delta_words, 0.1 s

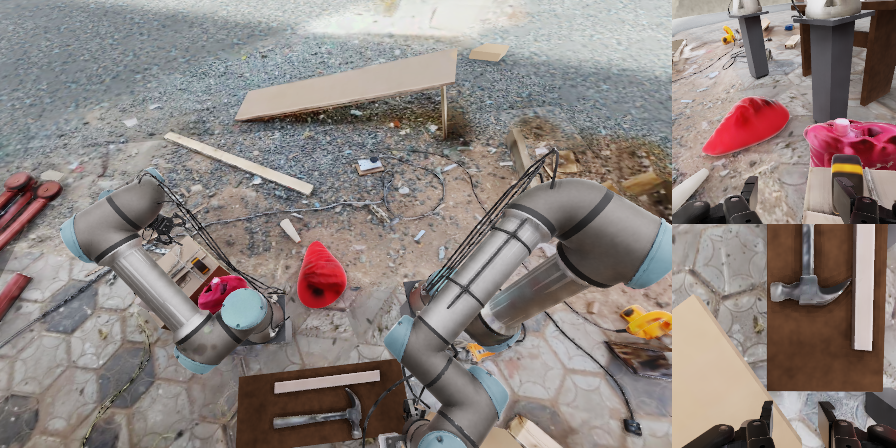R 163 863 -121, 3 100 0, -11 0 99, 40. L -670 1114 517, 78 52 -34, -46 12 -88, 64. Camera 1471, -2 89 46, 100 2 0

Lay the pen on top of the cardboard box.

R right 1 up 1 near 1 tipaway 0 close 1 L right 99 down 37 away 50 tipaway 6 cw 16 tipleft 4 close 7
